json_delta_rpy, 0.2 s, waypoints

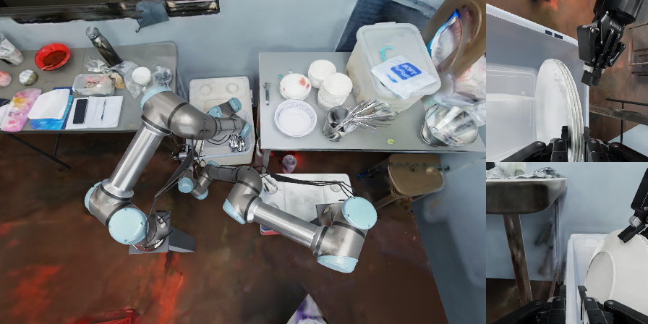R 524 316 -257, 92 8 -38, 8 -100 -1, 17. L 606 223 -210, -5 69 -72, -6 71 70, 19. Camera -142 7 1076, 38 -1 -92, -6 -100 -1

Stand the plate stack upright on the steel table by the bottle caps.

{"right": {"position": {"x": -0.4, "y": -0.1, "z": -0.2}, "rotation": {"roll": -0.1, "pitch": 0.6, "yaw": -0.4}, "grip": 0.46}, "left": {"position": {"x": 0.2, "y": -2.8, "z": 9.6}, "rotation": {"roll": -0.6, "pitch": 0.3, "yaw": -0.1}, "grip": 0.00}}
